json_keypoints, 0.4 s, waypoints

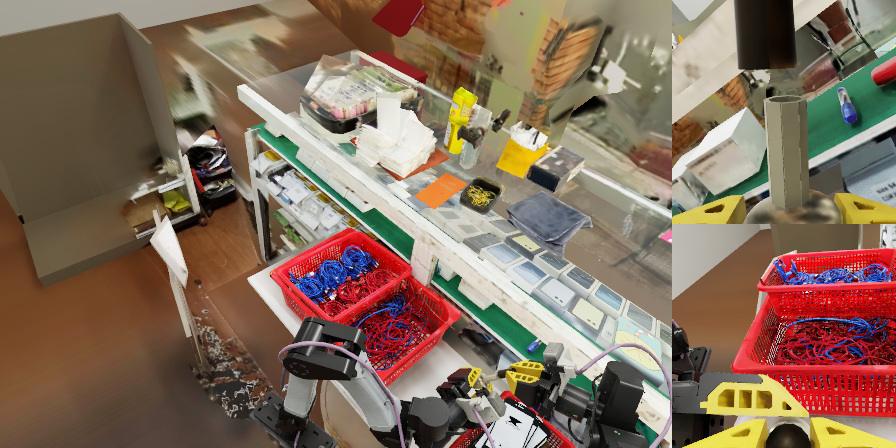R 261 -58 294, 2 99 -16, 99 -4 -14, 15. L 254 -10 225, 98 -17 5, -11 -81 -58, 33. Camera -323 -65 1126, 58 44 -68, 60 -80 0
{"right": {"points": [259.6, -176.6, 312.8, 243.9, -57.4, 296.3, 279.0, -58.7, 291.5]}, "left": {"points": [135.8, 10.5, 219.2, 251.1, -30.8, 209.4, 256.9, 11.6, 239.9]}}

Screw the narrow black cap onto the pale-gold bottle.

{"right": {"points": [258.5, -170.4, 295.0, 250.9, -51.6, 277.3, 270.6, -52.4, 274.4]}, "left": {"points": [136.5, 10.4, 219.2, 253.7, -17.6, 218.9, 255.8, -1.5, 230.5]}}
